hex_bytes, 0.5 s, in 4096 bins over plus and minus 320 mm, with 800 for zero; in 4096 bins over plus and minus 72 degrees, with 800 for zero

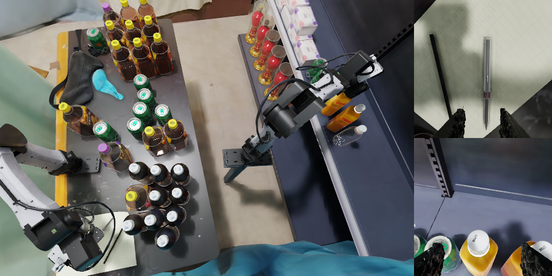R 607 686 467, 81 50 30, 35 -1 -94, 62. L -356 778 -82, -18 96 -22, -82 -2 58, 29. Camera 896, 3 95 32, 100 -4 0

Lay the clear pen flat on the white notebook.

80080080080080080056B7FA80081A7FF801800AD9
